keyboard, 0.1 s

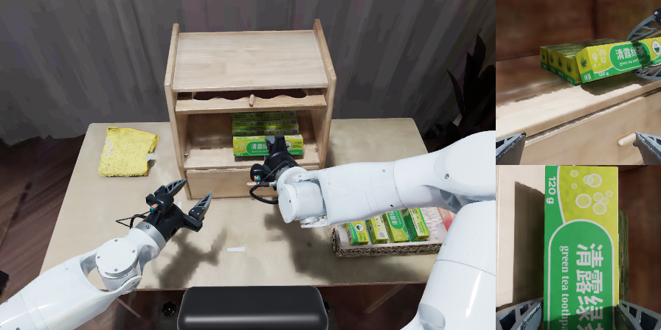R 57 696 554, -28 44 85, -2 -89 45, 41. L -123 704 427, 50 21 84, 86 0 -51, 70. Camera 910, 0 81 58, 100 0 0

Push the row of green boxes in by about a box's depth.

R> w1 i1 x12
